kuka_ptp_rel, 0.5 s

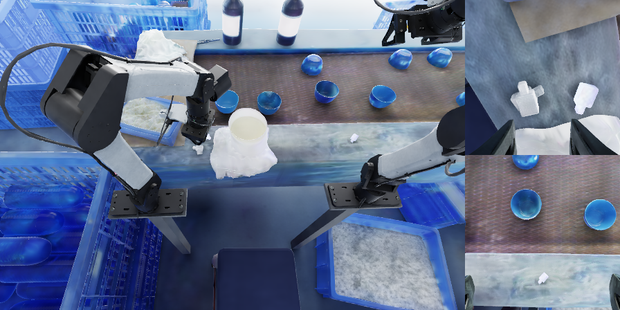R joints -13 77 99 -83 -7 -12, 277 -353 325, 49 1 -87, 2 -100 0, 98. L joints -41 86 51 -55 -6 -111, 189 169 62, 6 7 -100, 94 -34 3, 40. Camera -239 105 688, 50 -5 -87, -5 -100 3

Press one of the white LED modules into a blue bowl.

L: PTP_REL {A1 -0.38, A2 0.10, A3 0.13, A4 -0.22, A5 -0.40, A6 -0.45}
L: GRIP(40.3)
